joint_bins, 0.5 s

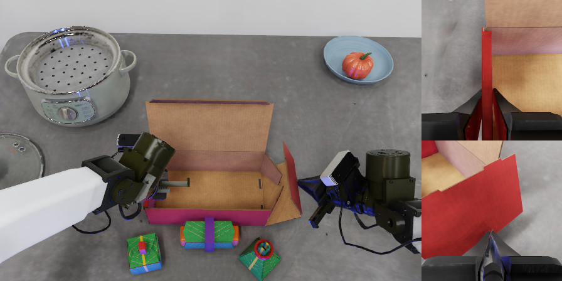R joints 3 77 33 -1 -33 -30, 324 -187 74, 52 59 -62, 75 -66 0, 0. L joints -35 96 58 -27 -17 -30, 336 123 49, 47 0 -88, -1 -100 -1, 8. Camera 1 9 689, 57 -1 -82, -1 -100 1

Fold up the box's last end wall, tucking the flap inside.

197 139 158 106 208 193 0 129 127 127 128 129 128 0
